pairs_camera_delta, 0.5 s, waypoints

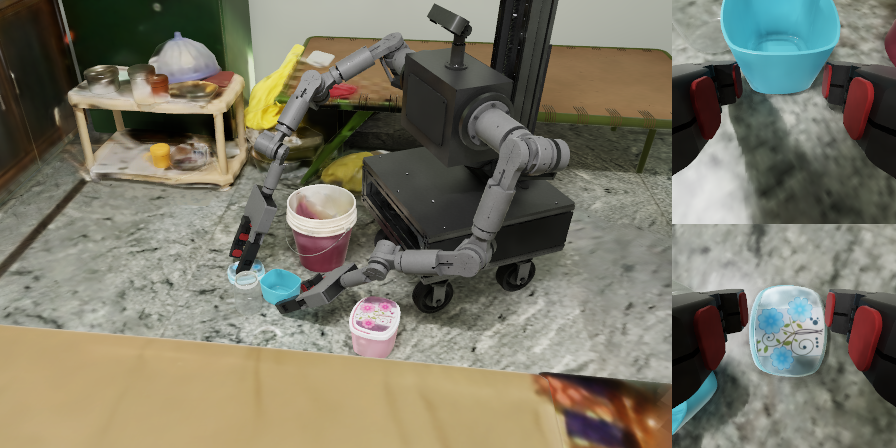R -357 142 2170, -39 85 34, -33 -48 81, 106. L -149 254 2058, -59 25 76, 64 -43 64, 106. Camera 1402, 0 -83 -56

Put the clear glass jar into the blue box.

R: position x=+0 y=-4 z=-3 rotation rx=+0.4 ry=+0.0 rz=-0.1 grip=-1 | L: position x=+2 y=+1 z=+2 rotation rx=+0.6 ry=-0.5 rz=-0.2
